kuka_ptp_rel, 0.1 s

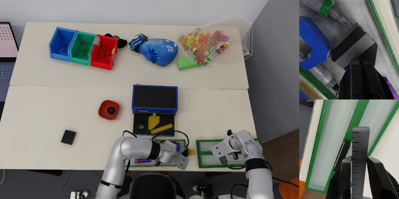R joints -108 -99 118 6 11 -25 67, 233 -299 108, 2 0 -100, 91 42 2, 16. L joints -112 6 -101 2 -63 57 -34, 198 -57 32, -1 -1 -100, -89 46 1, 0. Camera 63 20 1018, 37 0 -93, 3 -100 2

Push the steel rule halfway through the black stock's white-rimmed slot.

R: GRIP(0.0)
L: PTP_REL {A1 -0.02, A2 0.74, A3 -0.16, A4 -0.77, A5 0.02, A6 -0.02, A7 0.12}
